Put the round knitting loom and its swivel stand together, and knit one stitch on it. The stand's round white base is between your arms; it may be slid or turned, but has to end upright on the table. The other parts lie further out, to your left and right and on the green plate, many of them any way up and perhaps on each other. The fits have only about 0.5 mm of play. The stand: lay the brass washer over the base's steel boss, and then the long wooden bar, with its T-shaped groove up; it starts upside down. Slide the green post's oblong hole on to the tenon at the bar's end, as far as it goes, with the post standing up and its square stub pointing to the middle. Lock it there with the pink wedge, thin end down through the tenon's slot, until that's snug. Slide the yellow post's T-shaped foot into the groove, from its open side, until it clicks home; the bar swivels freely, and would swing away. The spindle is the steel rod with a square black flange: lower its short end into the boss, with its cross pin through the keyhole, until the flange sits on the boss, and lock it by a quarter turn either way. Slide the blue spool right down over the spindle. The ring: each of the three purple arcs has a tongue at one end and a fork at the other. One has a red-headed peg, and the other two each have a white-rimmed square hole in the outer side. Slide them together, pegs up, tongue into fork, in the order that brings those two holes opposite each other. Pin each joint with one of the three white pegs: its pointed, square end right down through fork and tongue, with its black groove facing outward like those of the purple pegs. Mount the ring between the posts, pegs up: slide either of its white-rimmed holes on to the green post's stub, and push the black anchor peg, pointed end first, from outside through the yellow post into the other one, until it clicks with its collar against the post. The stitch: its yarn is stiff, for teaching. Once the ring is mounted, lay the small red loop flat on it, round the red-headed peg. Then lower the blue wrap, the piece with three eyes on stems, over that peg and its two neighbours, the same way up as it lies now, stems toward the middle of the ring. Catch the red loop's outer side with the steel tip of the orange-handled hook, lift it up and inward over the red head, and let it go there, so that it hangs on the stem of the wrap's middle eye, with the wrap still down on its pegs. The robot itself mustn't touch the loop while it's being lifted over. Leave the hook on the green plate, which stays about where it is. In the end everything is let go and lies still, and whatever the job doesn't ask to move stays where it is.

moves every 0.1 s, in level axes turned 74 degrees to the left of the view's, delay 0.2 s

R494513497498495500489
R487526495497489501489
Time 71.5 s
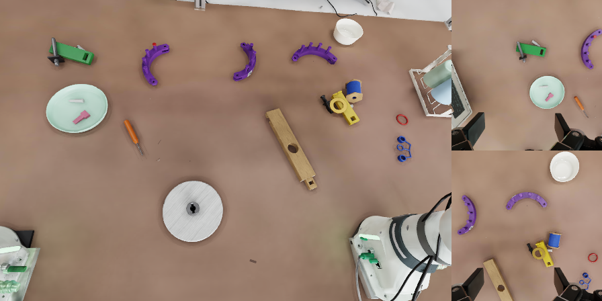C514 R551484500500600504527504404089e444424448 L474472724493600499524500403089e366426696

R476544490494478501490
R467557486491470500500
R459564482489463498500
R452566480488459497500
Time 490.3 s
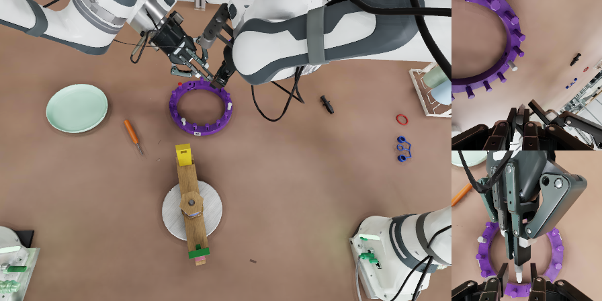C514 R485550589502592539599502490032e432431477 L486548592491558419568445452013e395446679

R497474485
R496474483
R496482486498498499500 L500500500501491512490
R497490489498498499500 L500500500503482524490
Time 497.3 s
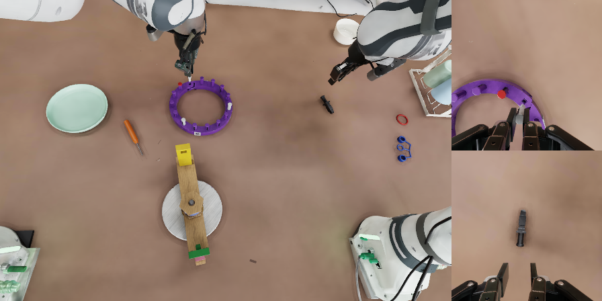C514 R532564495505600506427500568032e441425458 L501570615498600500600502494013e398460657

R512519502500502497500 L501501499
R512509502
R513503503
R514500504502500498500
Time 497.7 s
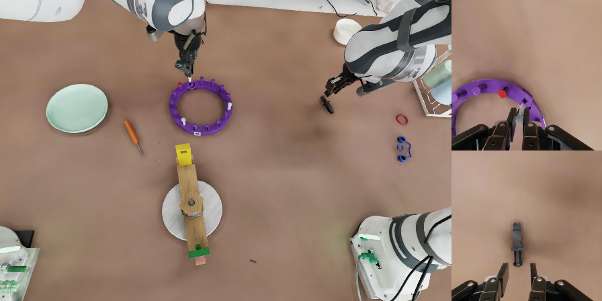C514 R529573493506600505433500574032e443427463 L501570615497600500600503494013e398460657

R513500504502500498500
R511501503
R508503501
R504503501
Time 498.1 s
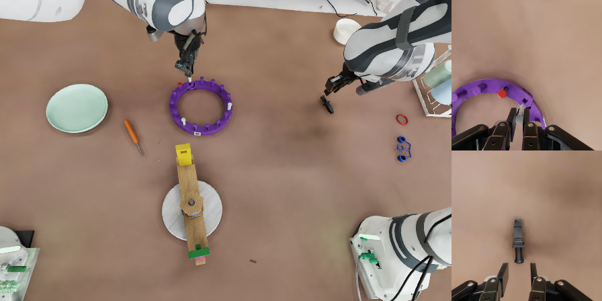C514 R531573494507600506433500575032e443428464 L501570615497600500600503494013e398460657

R502503500
hold
hold
hold
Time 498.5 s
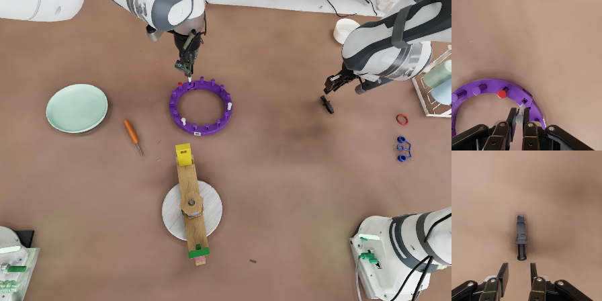C514 R533574494507600506433500574032e444428465 L501570615497600500600503494013e399460657

R499498500
R499498500
R499498500
R499498500
R499498500
R499498500
R499498500
R499498500 L502502499
R499498500 L502504500501501499490
R499498500 L502505500
R499498500 L501506499
R499498500 L500505499
